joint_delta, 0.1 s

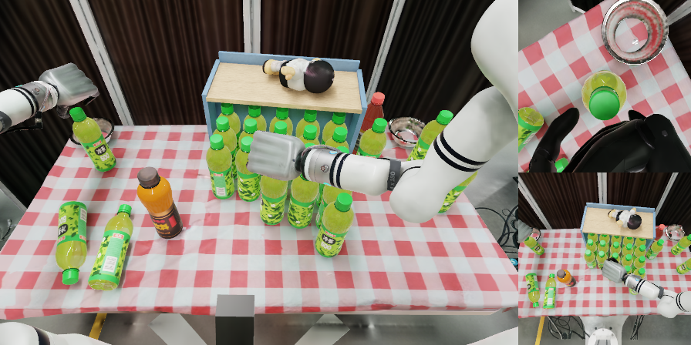R joints 92 -69 -22 -107 -61 61 -55, 418 -27 203, 21 -3 -98, 18 98 0, 29, tips -33 98 110, -52 122 132, -44 85 76, -55 85 59, -71 83 44. L joints -40 -67 -29 -55 102 21 13, 575 470 218, 10 19 -98, 89 -46 0, 46, tips 30 93 118, 50 129 136, 51 84 90, 60 82 69, 72 87 49. Camera -20 -15 704, 64 3 -76, 5 -100 0

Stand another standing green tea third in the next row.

R495491498515494497511471t500500500i500500500 L484467541567538538444506i500500500
